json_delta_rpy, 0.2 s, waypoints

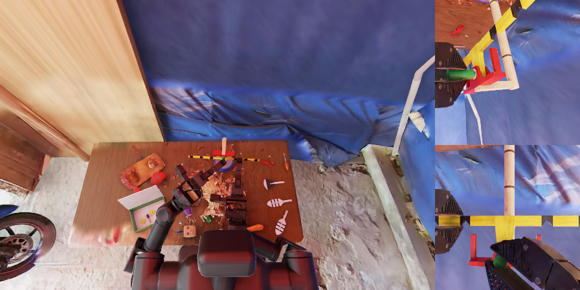R 486 -91 238, 99 -12 0, 0 0 100, 15. L 459 -8 282, 65 -72 -25, -2 -34 94, 15. Camera 64 8 1268, 45 1 -90, -1 -100 -1

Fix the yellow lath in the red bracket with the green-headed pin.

{"right": {"position": {"x": 0.0, "y": -0.3, "z": 0.1}, "grip": 0.00}, "left": {"position": {"x": 3.9, "y": -0.2, "z": 0.0}, "rotation": {"roll": 0.1, "pitch": -0.1, "yaw": 0.1}, "grip": 0.00}}
